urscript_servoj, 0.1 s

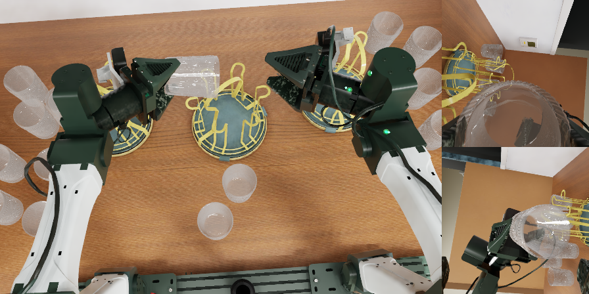R joints 6 75 54 13 -57 75, 346 -68 350, 45 89 -7, 11 -14 -98, 93. L joints -2 76 56 0 50 -75, 373 110 307, 58 -78 -22, 15 -16 98, 68. Camera 15 32 903, 34 0 -94, -6 -100 -2
servoj([0.1015, 1.3023, 0.9473, 0.2198, -0.9934, 1.3080]) # right
rq_move(2) # right
servoj([-0.0283, 1.3278, 0.9705, -0.0056, 0.8732, -1.3122]) # left
rq_move(69) # left

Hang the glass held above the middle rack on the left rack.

servoj([0.0729, 1.2807, 0.9540, 0.0167, -1.1351, 0.9128]) # right
rq_move(0) # right
servoj([0.0646, 1.3197, 1.1508, -0.3422, 0.9712, -0.9155]) # left
rq_move(181) # left
